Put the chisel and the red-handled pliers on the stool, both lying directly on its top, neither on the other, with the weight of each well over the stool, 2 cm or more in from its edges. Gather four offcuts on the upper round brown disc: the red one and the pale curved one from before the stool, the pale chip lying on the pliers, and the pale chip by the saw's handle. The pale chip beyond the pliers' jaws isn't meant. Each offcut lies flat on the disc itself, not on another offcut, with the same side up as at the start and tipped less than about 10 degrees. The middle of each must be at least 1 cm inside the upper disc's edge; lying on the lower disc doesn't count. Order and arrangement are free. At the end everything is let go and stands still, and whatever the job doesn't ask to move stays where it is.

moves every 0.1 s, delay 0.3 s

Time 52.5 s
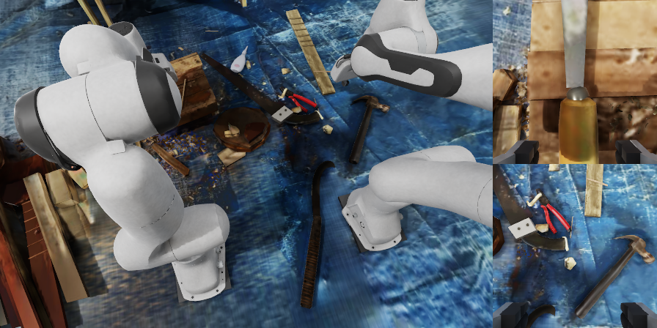C567 R581672394501600504595498532070e612582284 L412698402498600505591500542062e444584304

R452570560496474499492 L451468437500501500505
R452570561497474500500 L457478441
R452570561497476500492 L470486456
R452570560498477500500 L480490470
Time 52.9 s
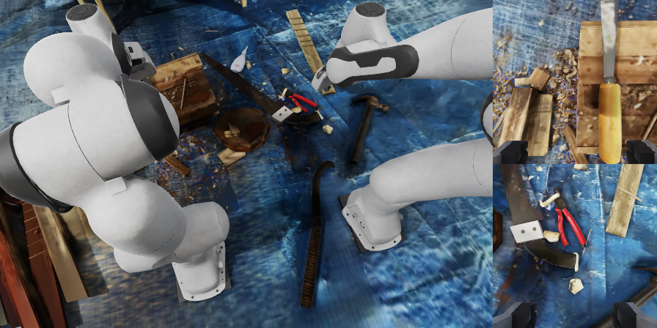C567 R570690405501600503585498552057e605577309 L399679389498600505590500544075e447579289

R455565555499481500494 L491495485
R459560551499485500500 L497498495
R467547541500490500500
R474536534501494500500 L501501502
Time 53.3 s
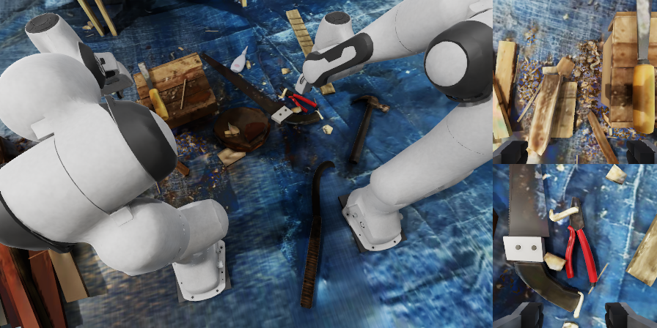C567 R558709419500600500571500570047e594582337 L388673374498600505589500545075e448577278

R483522524501496500500 L501500502
R489512516502497500500 L501500502
R493505511502497500500 L501500502
R495503509502497500500 L501500502
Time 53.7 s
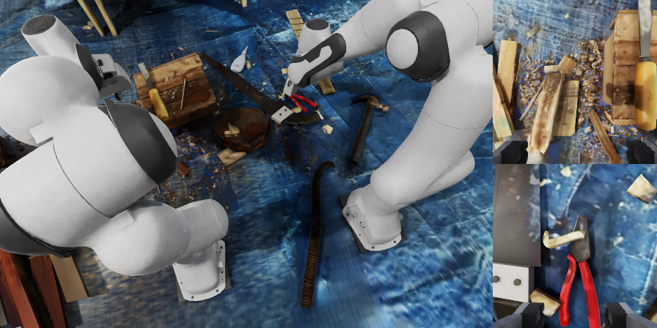C567 R549723429500600498565501576045e587591353 L387673373498600505590500544075e448577277

R495503508502497500500 L500500502
R495503507502497500500
R496503506
R497504505
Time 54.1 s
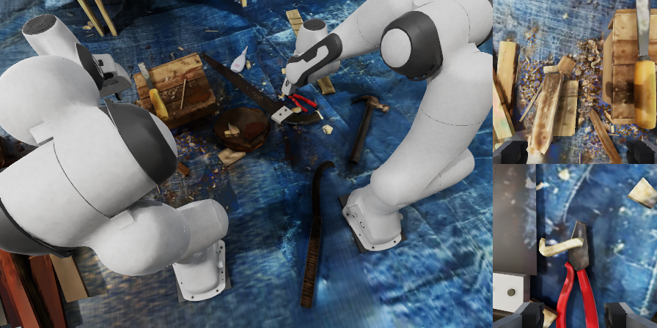C567 R548724430500600498565501576045e586593355 L388673373498600505590500543075e448577277

R498504503
R499503502
R499502501
hold
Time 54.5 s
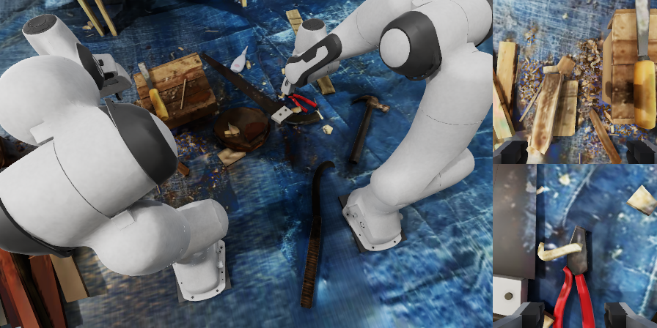C567 R547724432500600500563500578045e585593356 L388673373498600505590500543075e449577277

hold
R501498499
R501498499
R501498499
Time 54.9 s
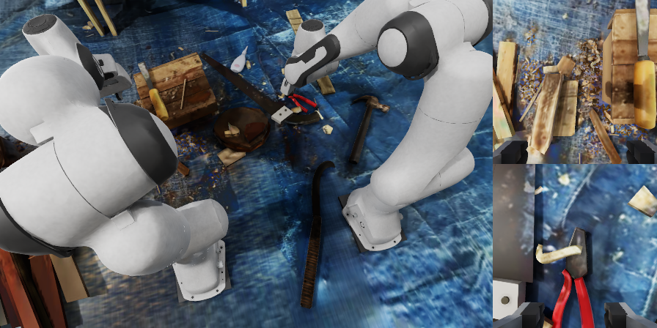C567 R547725432500600500563500578045e585594357 L388673373498600505590500543075e448577277

R501498499
R501498499
R501498499
R501498499
R501498499
R501498499
R501498499
R501498499
R501498499
R501498499
R501498499
R501505499
R501512499
R500523499
R500534499
R500538499
R500537500
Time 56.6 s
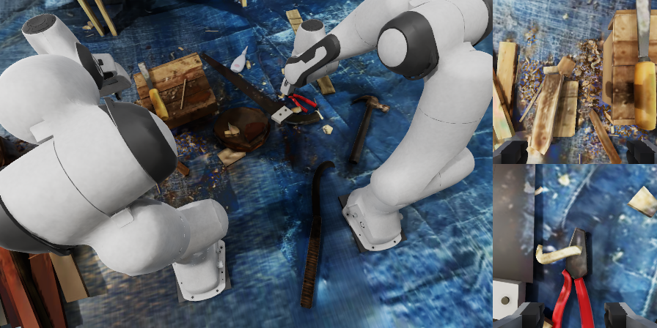C567 R547725432500600500563500578045e585595357 L387673374498600505590500543075e448577278

R500530501
R500522503
R500515505
R499511506
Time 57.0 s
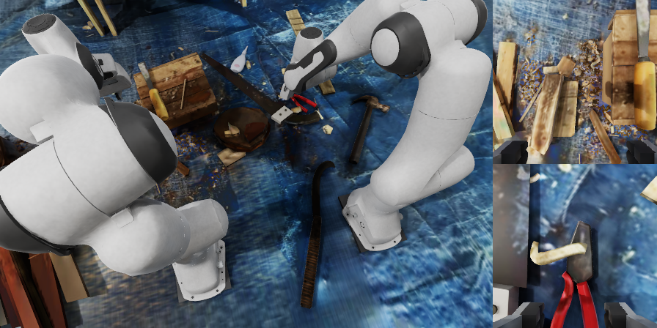C567 R547732431500600500562500578045e584597360 L388673374498600505590500543075e448577278

R499510506
R499510506
R499510506
R499510506
